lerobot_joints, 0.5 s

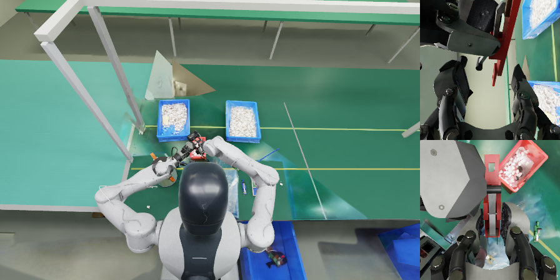R joints 1 -69 16 -87 -14 20 70, 517 36 341, 40 40 -83, 71 -70 0, 24. L joints 24 -36 -8 -102 117 15 -7, 537 75 343, 71 -70 0, 4 4 -100, 57. Camera -108 -20 1408, 55 -1 -84, 2 -100 2
{"right_j1.pos": 1.1, "right_j2.pos": -69.4, "right_j3.pos": 15.7, "right_j4.pos": -87.2, "right_j5.pos": -13.7, "right_j6.pos": 19.7, "right_j7.pos": 70.4, "right_grip.pos": 20, "left_j1.pos": 24.4, "left_j2.pos": -36.5, "left_j3.pos": -8.5, "left_j4.pos": -102.3, "left_j5.pos": 116.9, "left_j6.pos": 15.2, "left_j7.pos": -6.6, "left_grip.pos": 47}

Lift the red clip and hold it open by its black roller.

{"right_j1.pos": 1.1, "right_j2.pos": -69.4, "right_j3.pos": 15.7, "right_j4.pos": -87.2, "right_j5.pos": -13.7, "right_j6.pos": 19.7, "right_j7.pos": 70.4, "right_grip.pos": 0, "left_j1.pos": 24.3, "left_j2.pos": -38.7, "left_j3.pos": -8.5, "left_j4.pos": -100.7, "left_j5.pos": 117.2, "left_j6.pos": 15.5, "left_j7.pos": -7.6, "left_grip.pos": 46}
